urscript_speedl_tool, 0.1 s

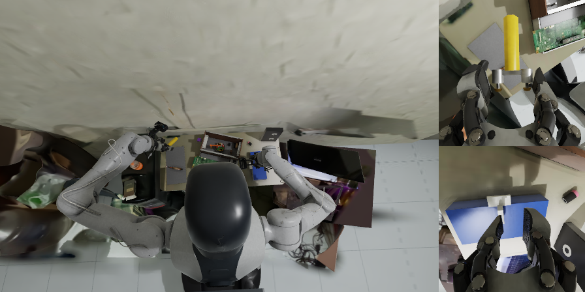R 194 1242 300, -21 97 12, -10 -14 98, 28. L -310 1081 350, 36 91 22, 85 -23 -47, 59. Camera 1280, -1 95 31, 100 2 0

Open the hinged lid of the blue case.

speedl(in_tool([-0.017, -0.039, -0.007, 0.27, -0.02, 0.07]), a=5) # right
rq_move(196) # right
speedl(in_tool([0.000, 0.000, 0.000, 0.00, 0.00, 0.00]), a=5) # left
rq_move(217) # left
